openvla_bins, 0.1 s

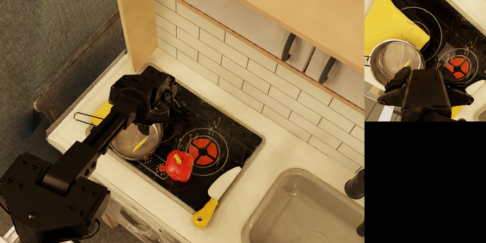R -34 10 868, 3 40 92, 100 0 -3, 46. Camera 861, 0 -41 -91

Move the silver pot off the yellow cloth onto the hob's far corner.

127 132 136 128 128 128 203
